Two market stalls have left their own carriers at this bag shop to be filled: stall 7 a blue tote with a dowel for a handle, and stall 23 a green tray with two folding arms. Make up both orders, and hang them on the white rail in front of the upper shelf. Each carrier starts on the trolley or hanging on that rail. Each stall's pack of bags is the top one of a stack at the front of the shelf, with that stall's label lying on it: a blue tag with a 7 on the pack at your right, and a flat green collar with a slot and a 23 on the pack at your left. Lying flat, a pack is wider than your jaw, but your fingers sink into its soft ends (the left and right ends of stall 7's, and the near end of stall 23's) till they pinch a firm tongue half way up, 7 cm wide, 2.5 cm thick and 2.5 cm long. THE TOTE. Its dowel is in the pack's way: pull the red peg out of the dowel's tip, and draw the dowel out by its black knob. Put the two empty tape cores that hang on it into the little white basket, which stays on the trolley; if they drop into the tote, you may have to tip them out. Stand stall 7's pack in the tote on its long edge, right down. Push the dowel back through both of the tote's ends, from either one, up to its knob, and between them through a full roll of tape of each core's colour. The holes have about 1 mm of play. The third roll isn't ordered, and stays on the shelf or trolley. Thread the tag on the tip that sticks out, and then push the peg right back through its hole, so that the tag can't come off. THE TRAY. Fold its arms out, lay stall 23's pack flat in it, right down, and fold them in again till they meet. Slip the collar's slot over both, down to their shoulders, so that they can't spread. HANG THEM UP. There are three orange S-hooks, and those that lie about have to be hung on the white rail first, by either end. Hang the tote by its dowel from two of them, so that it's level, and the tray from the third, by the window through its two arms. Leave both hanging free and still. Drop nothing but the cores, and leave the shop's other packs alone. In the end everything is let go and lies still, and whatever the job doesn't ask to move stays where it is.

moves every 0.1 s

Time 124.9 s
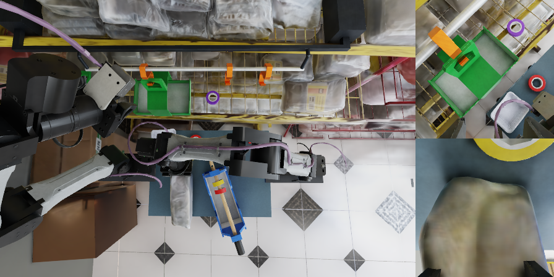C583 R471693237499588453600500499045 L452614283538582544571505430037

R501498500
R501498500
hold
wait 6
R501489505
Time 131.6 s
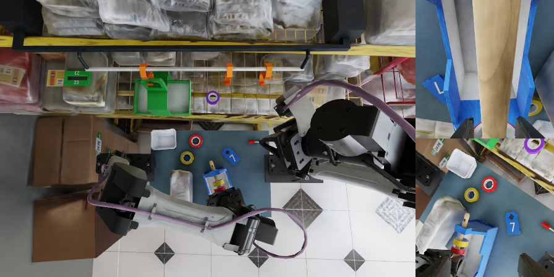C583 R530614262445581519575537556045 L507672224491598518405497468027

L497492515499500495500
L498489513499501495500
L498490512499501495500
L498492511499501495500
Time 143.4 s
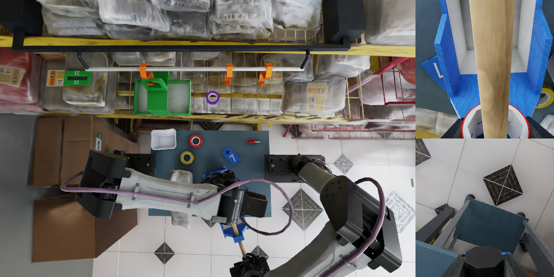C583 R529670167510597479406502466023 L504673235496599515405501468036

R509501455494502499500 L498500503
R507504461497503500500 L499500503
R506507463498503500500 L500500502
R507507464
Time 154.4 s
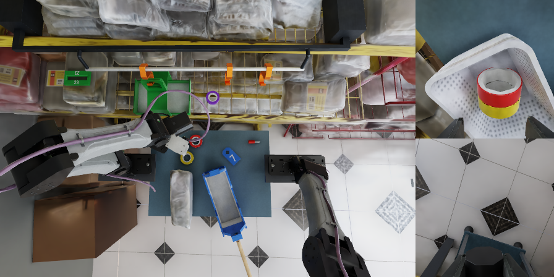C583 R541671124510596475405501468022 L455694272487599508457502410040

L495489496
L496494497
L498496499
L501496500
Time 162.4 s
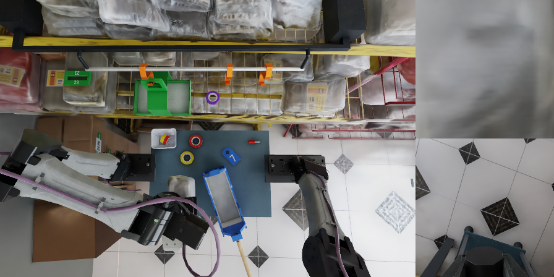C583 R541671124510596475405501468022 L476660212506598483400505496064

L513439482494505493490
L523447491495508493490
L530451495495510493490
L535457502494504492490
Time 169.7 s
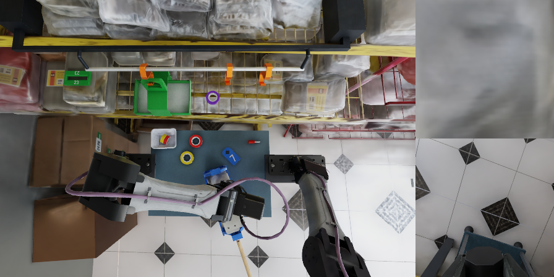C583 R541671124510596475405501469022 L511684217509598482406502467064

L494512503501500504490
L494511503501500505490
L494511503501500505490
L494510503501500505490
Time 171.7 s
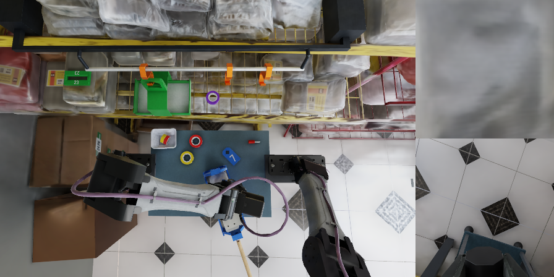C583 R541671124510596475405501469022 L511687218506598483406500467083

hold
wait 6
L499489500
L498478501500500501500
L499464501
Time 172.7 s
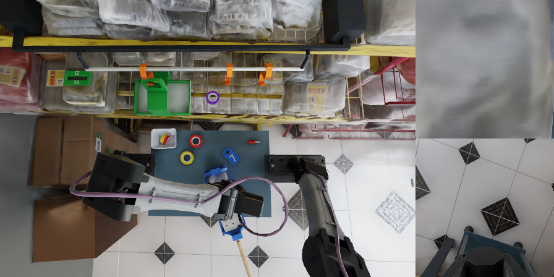C583 R541671124510596475405501469022 L509686218504599483406498467083

L502452500
L503452499500502498500
L499458500500503498500
L494473503502509499500
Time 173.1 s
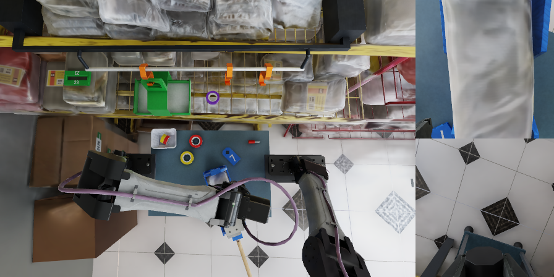C583 R541671124510596475405501469022 L510673218506598483405500468083

L491483505504514499500
L486490509508530496500
L482493513511544493500
L474496519515555492500
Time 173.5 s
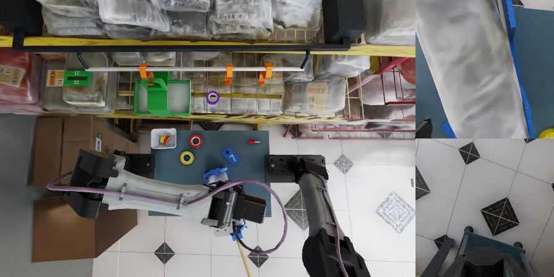C583 R541671124510596475405501469022 L506670220505599486400504495083

L468499521517560493500
L463501525519555494500
L461501528520548495500
L458506533524539495500
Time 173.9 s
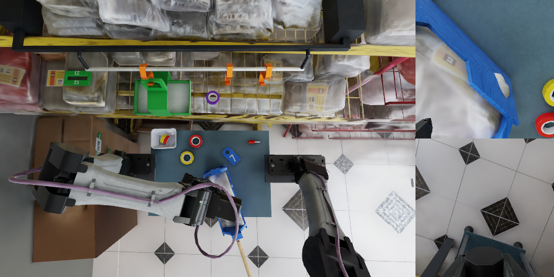C583 R541671124510596475405501468022 L491671228505600500411504545083

L457511538527532494500
L464524542527514491500
L473532544525498488500
L485539543522484486500
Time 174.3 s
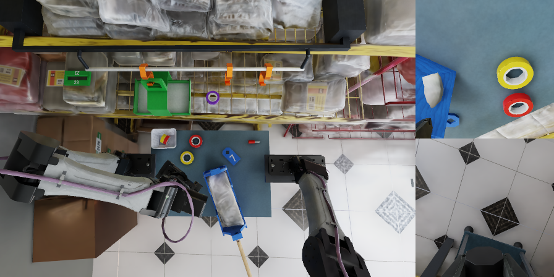C583 R541671124510596475405501468022 L475680240509597522419494559083

L492542540520476484500
L501533530515476484500
L507526522512479485500
L513512512508486487500
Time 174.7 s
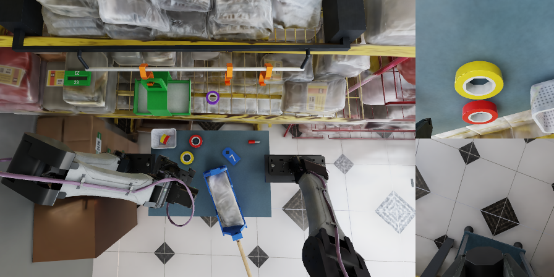C583 R541671124510596475405501468022 L470692248511592537409495541083

L512504507505491490500
L509499505504495493500
L506499504503497496500
L503500504504498498500
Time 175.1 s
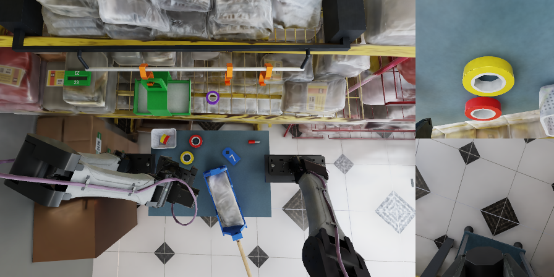C583 R541671124510596475405501468022 L473693249515591539407500536083

L502500504504499498500
L501500504503499499500
L501500503
L500500502
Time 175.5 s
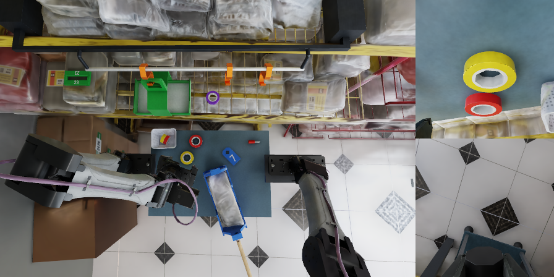C583 R541671124510596475405501468022 L473692250516590541406501535083

hold
hold
hold
hold
L505509502500501499489
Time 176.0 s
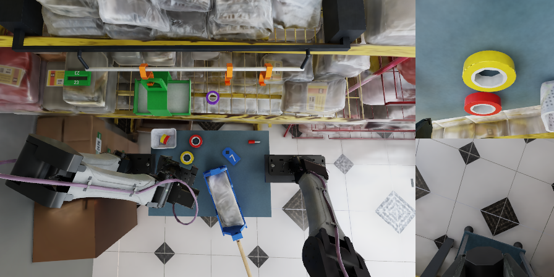C583 R541671124510596475405501468022 L473693250516589542406501535081

L510517505499501498489
L509525508500501499493
L509526510
L511522508
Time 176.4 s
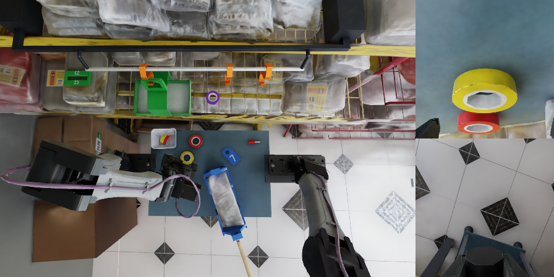C583 R541671124510596475405501468022 L473700253514589543406498534073

L512518506499502497500
L512514504499502497500
L509512503499502498500
L506508502
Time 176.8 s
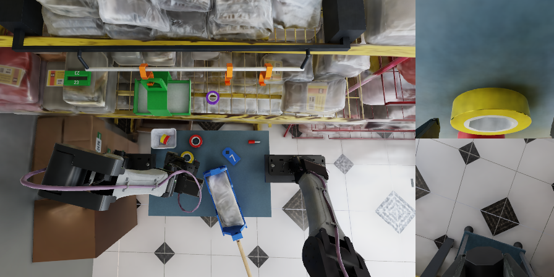C583 R541671124510596475405501468022 L475705254515589542406499534073

L505504501
L504501500
L502501500
hold
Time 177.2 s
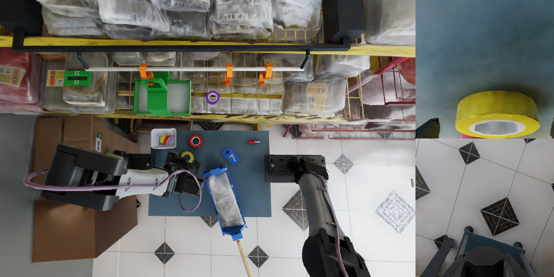C583 R541671124510596475405501468022 L476706254516589542406501535073

hold
hold
hold
L499501499500501500460
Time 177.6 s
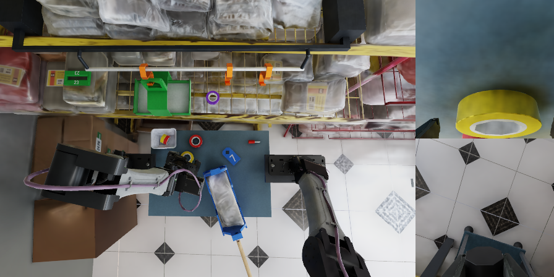C583 R541671124510596475405501468022 L476706255517589542406501535063

L499501499500500500460
L500500499500500500460
L500500499500500500460
L500500499500500500460
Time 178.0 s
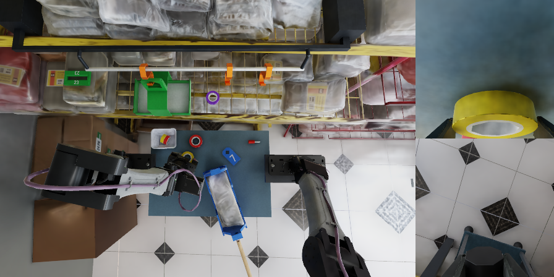C583 R541671124510596475405501468022 L476706255517589542406501535051

L500500499500500500460
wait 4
L496489501500500502490
L492479502500500504490
L495467495496499502490
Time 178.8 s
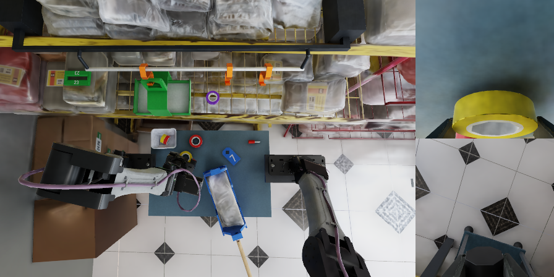C583 R541671124510596475405501468022 L474703255514590542407498535051

L503459487491498499490
L504460465476496499490
L499465446463494502490
L500461434454492502490
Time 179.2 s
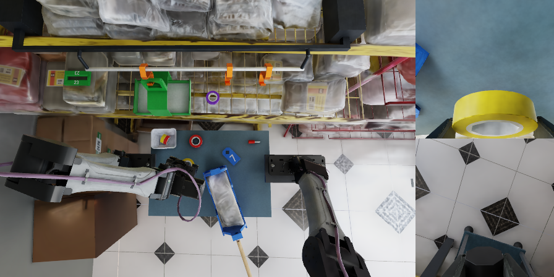C583 R541671124510596475405501468022 L478692245517596522406510531051

L503454430450489501490
L512446431449487499490
L519440433448487497490
L531440437448485497490
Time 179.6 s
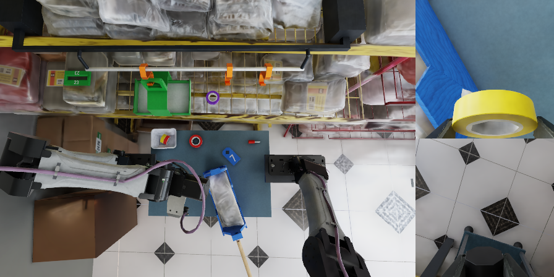C583 R541671124510596475405501468022 L482678227519596478403522512051

L542440439447483497490
L555444443447482500490
L564448445446483503490
L567454453450486504490
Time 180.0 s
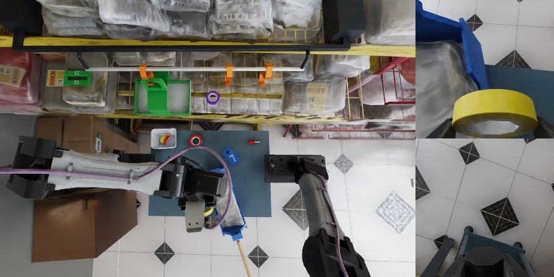C583 R541671124510596475405501468022 L496668212522578442403515482051

L566456460454489503490
L554459469462493500490
L543462475468496498490
L529469481476499496490
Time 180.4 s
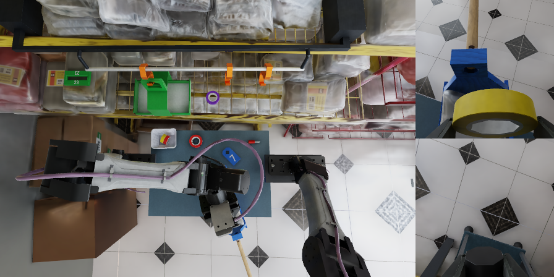C583 R541671124510596475405501468022 L510664204525558422405499469051

L523476486482500495490
L517489491488501494490
L514499494491501494490
L510507496494501494490
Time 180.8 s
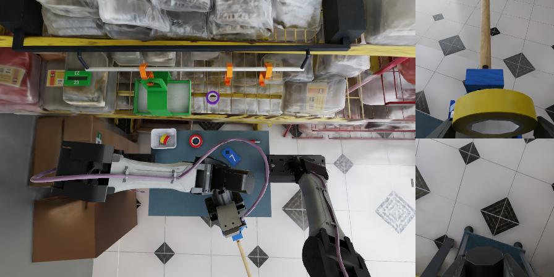C583 R541671124510596475405501468022 L514665201526550417405495468051

L506511497495501494490
L505510498496501494490
L506507498496502494490
L507500498496502494490
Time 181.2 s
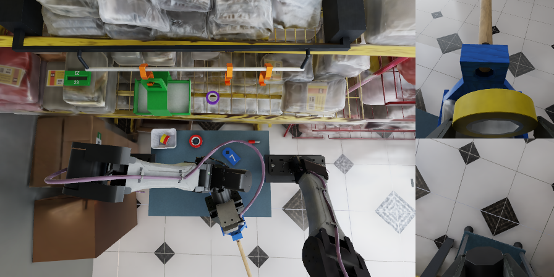C583 R541671124510596475405501468022 L514672201525550417406494467051

L506494498496502494490
L505490498496502494490
L504489498497502494490
L503490499497502495490
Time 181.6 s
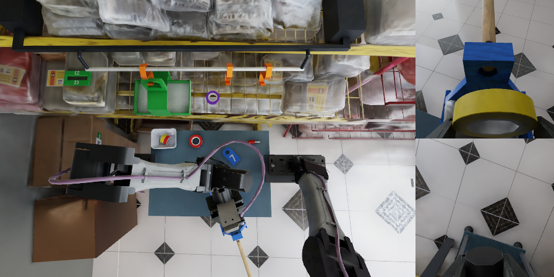C583 R541671124510596475405501468022 L515673201526549417405495468051

L503490499497502495490
L503491499497501495490
L502493499498501496490
L501495499
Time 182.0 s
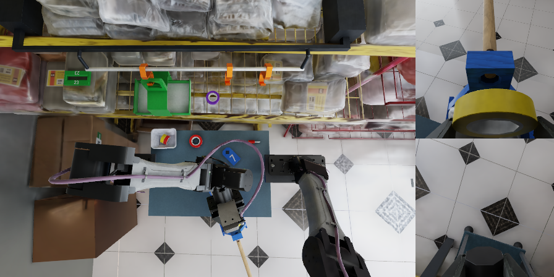C583 R541671124510596475405501468022 L515671200526546415405497469051

L500496500
L500497500
L500498500
L500498500
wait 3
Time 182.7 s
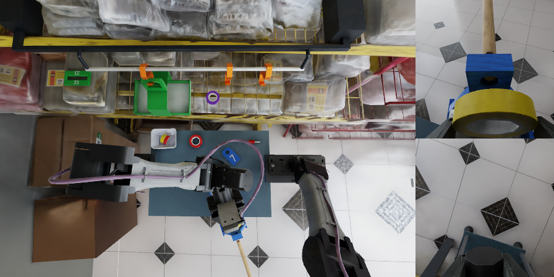C583 R541671124510596475405501468022 L515671200527546415405498469051

hold
hold
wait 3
R498500505
R496500509
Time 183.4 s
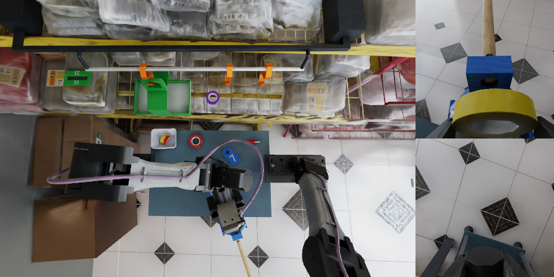C583 R541671125510596475405501468022 L515670200527545415405498469051

R495500515
R493498518
R490496519
R489495519
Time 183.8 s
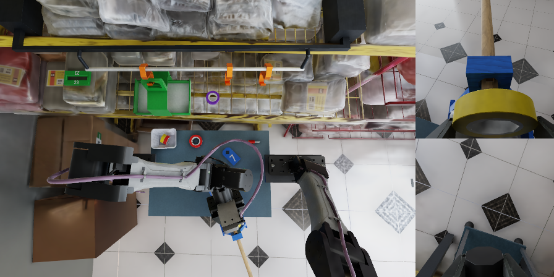C583 R540672130510597476405501468022 L515670200527545415405498469051

R490496519
R492498519
R492498518
R493498517
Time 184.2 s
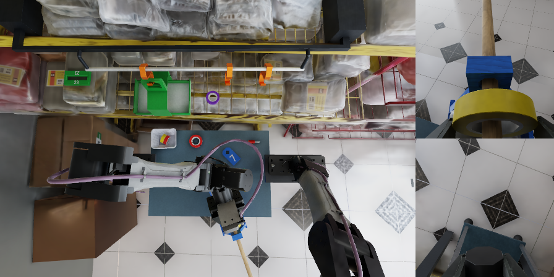C583 R538671136509597476405501468022 L515670200527545415405498469051

R495498511
R497498506
R499499502
R499500502
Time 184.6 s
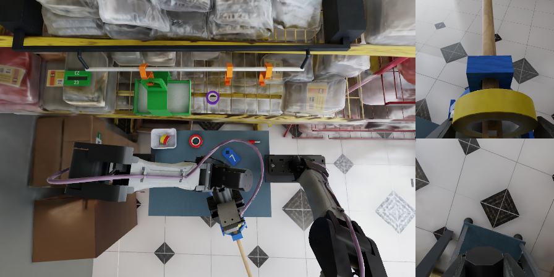C583 R537671138509596475405501468022 L515670200527546415405498469051

R499500502
R499499502
R499499502
hold
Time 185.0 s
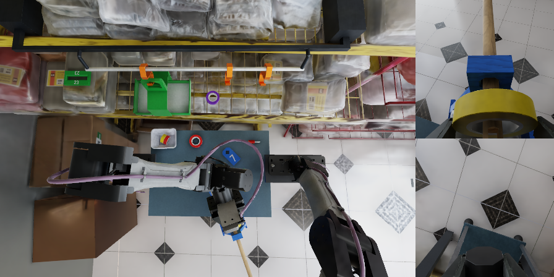C583 R537671138510596475405501468022 L515670200527546415405498469051

hold
hold
hold
L500500500500500500522
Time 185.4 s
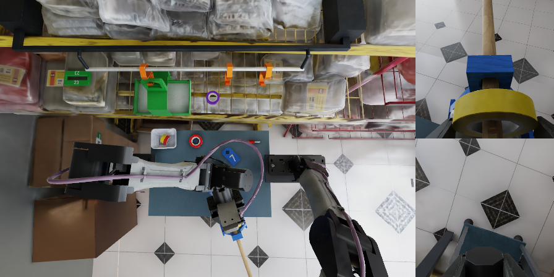C583 R537671139510596475405501468022 L515670200527546415405498469052

L500500500500500500522
L500500500500500500519
hold
hold
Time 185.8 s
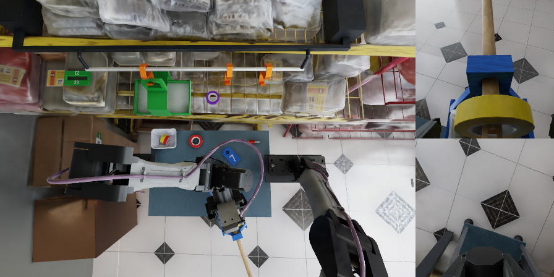C583 R537671139510596475405501468022 L515670200527546415405498469071

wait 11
L499490501
L497479502500500502500
L498467503
L502459503500500500500
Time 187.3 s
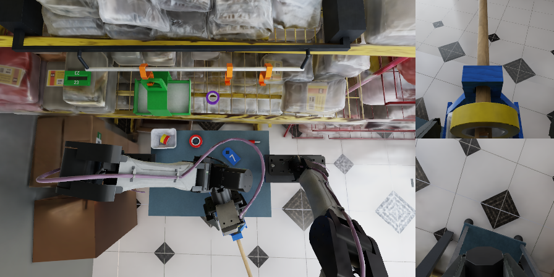C583 R537671139510596475405501468022 L514665201526546415405497469071

L504466505500499500500
L502478507500498502500
L500493512500496509500
L500500516500493515500
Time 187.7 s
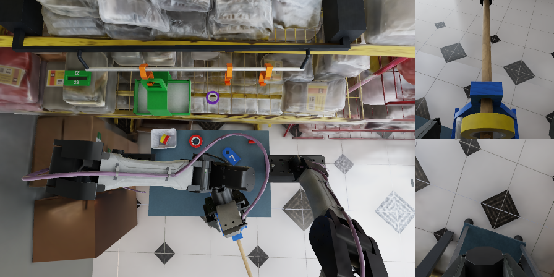C583 R537671139510596475405501468022 L514658203527547416406494467071

L498509532502486528500
L495518545503479540500
L501524559503471546500
L505529565503466549500
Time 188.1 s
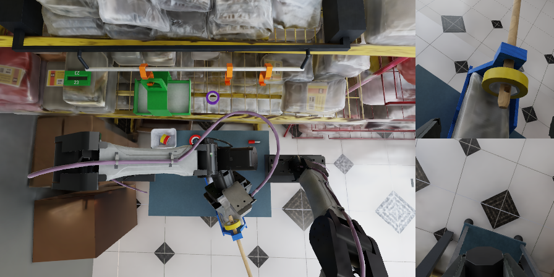C583 R537671139510596475405501468022 L516660217528558423421469447071

L503530562500463551500
L500528557497461553500
L494526551495461551500
L491526549494462550500
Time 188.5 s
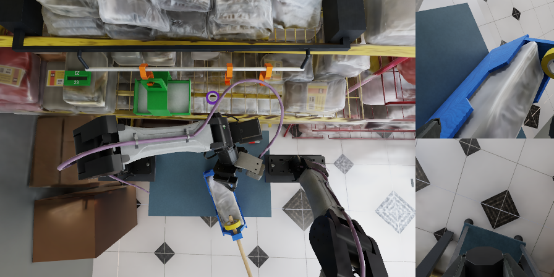C583 R537671139510596475405501468022 L518666236527570434468442425071

L484529551499467546500
L480532555504471543500
L465540559517482541500
L452546563527491541500
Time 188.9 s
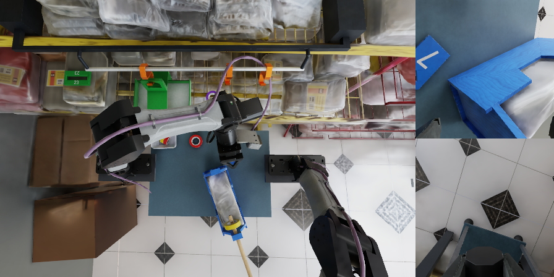C583 R537671139510596475405501468022 L514674253516583446511444418071

L439548555534501544500
L432546548537508547500
L436539533533515543500
L443532522527521538500
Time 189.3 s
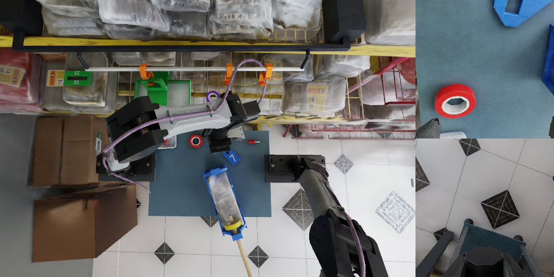C583 R537671139510596475405501468022 L499687266480595477520481404071

L455522515520520530500
L462517513516518524500
L470511511510512518500
L477507508506507514500
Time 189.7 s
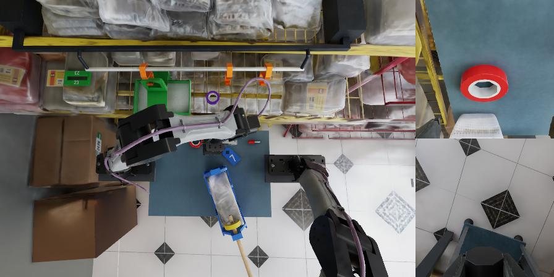C583 R537671139510596475405501468022 L492692269463593496507498400071

L483504505503504511500
L484504502501503510500
L485504500500502510500
L485504499500502510500
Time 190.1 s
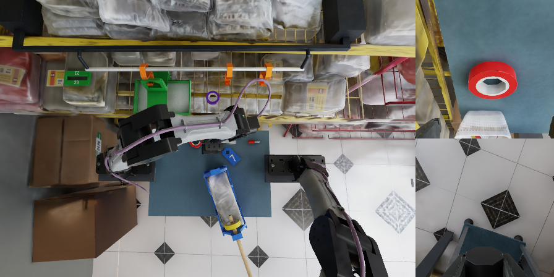C583 R537671139510596475405501468022 L491692270460592498505500400071

L487503499500501508500
L492500499500501505500
L497498499
hold
